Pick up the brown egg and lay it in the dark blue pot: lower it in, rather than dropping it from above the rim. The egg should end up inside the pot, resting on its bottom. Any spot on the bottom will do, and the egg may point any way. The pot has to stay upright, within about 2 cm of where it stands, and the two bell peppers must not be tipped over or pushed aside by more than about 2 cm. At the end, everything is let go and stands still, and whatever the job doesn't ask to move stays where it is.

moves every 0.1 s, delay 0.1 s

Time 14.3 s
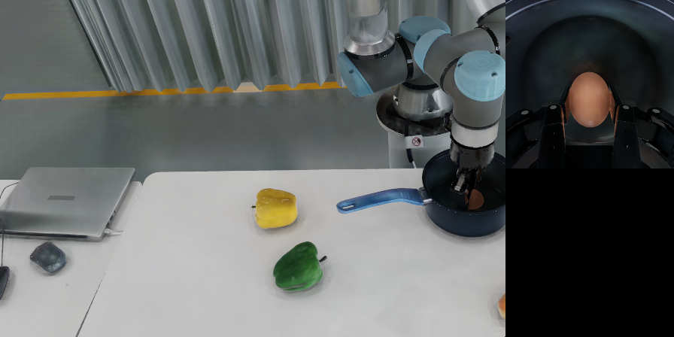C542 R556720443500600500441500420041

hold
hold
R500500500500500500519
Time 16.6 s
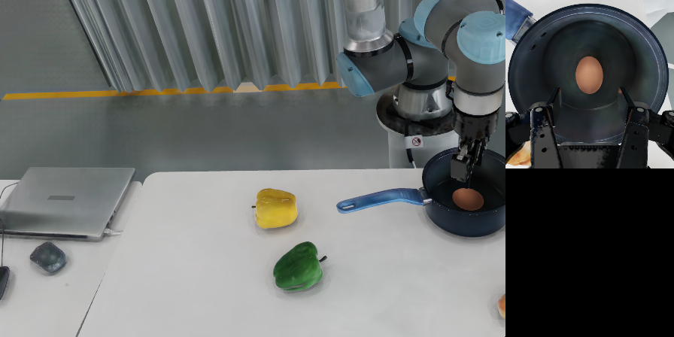C542 R556701444500600500441500420060

R500483499
R500483499
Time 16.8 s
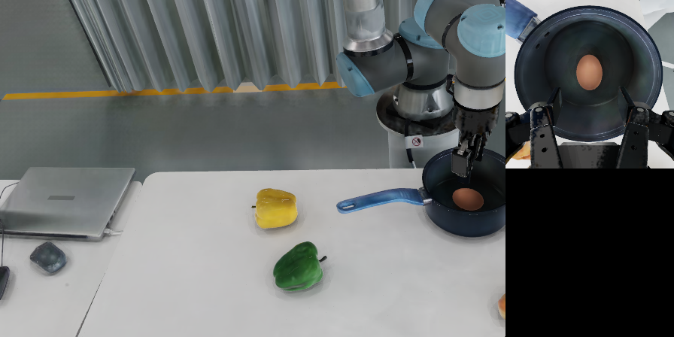C542 R556698443500600500441500420060

R500487500
R500494500
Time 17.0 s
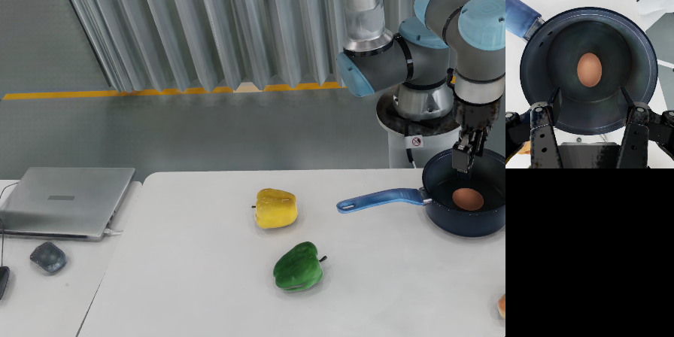C542 R556695443500600500441500420060

hold
hold
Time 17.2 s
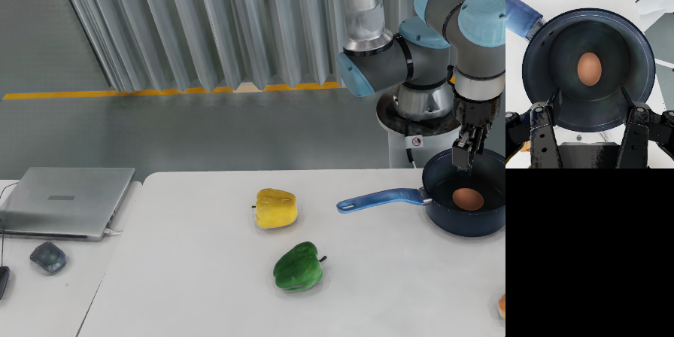C542 R556694443500600500441500420060

hold
hold
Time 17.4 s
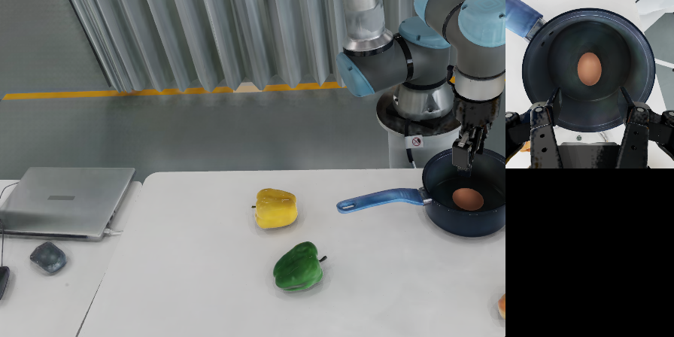C542 R556694443500600500441500420060

hold
hold
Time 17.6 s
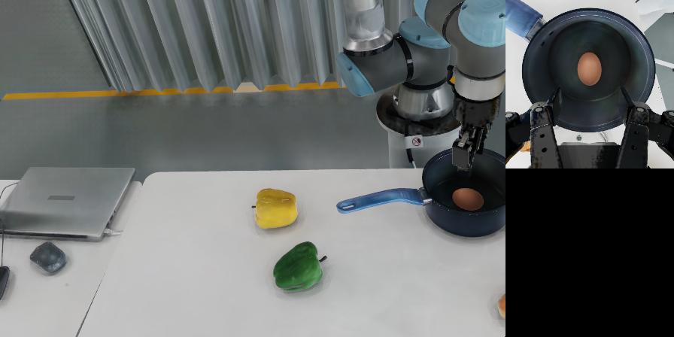C542 R556694443500600500441500420060

hold
hold
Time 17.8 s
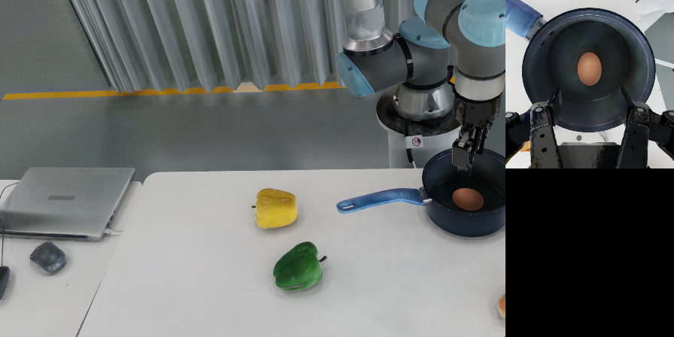C542 R556694443500600500441500420060

hold
hold
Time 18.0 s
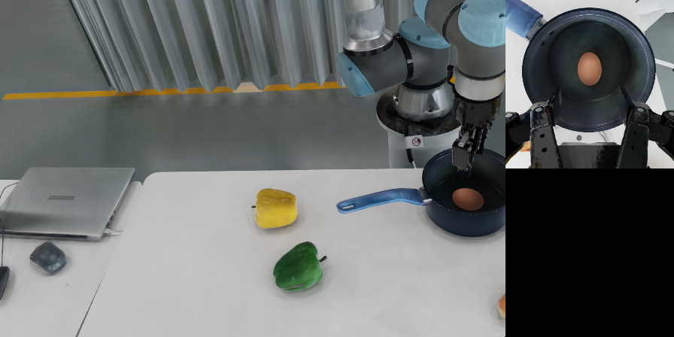C542 R556694443500600500441500420060

hold
hold
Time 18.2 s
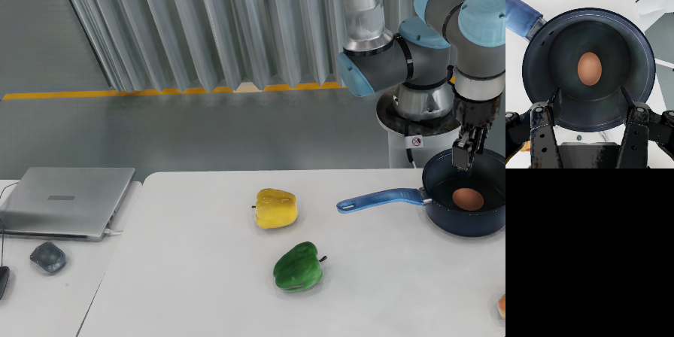C542 R556694443500600500441500420060

hold
hold
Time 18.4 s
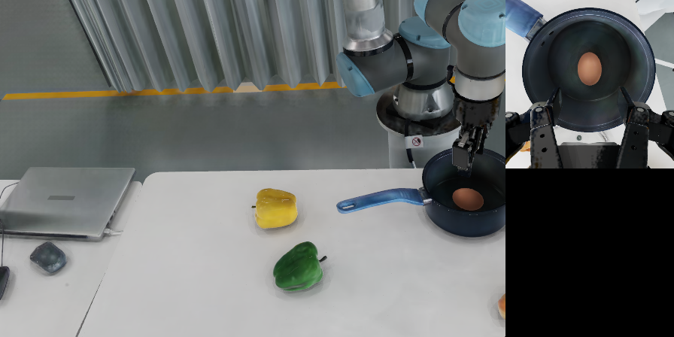C542 R556694443500600500441500420060

done
